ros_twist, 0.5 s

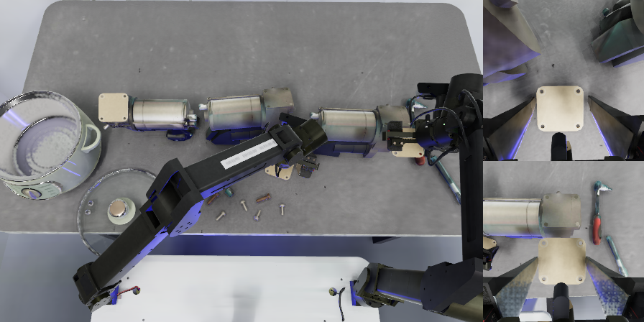R 311 -380 188, 31 -1 -95, -4 -100 0, 70. L 329 -125 13, 26 -8 -96, -33 -94 -1, 81. Camera 9 -13 861, 35 0 -94, 0 -100 0

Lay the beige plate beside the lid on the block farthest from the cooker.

right_twist: {linear: {x: 0.001, y: 0.000, z: 0.000}, angular: {x: 0.01, y: 0.00, z: -0.01}}
right_gripper: {position: 0.055}
left_twist: {linear: {x: -0.002, y: -0.003, z: 0.001}, angular: {x: -0.01, y: 0.01, z: -0.01}}
left_gripper: {position: 0.081}
